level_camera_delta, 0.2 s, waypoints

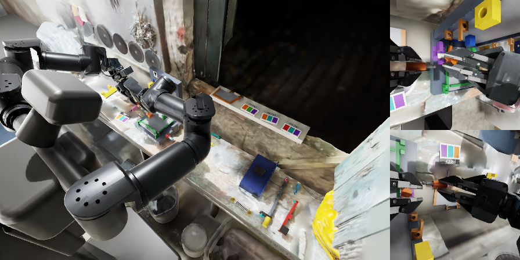R -237 721 758, -30 72 62, 62 -34 70, 16. L -301 741 799, 47 78 -42, -66 0 -75, 15. Camera 824, 0 77 64, 100 0 0

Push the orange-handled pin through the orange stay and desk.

R500500500500500500484 L505505494500500500485
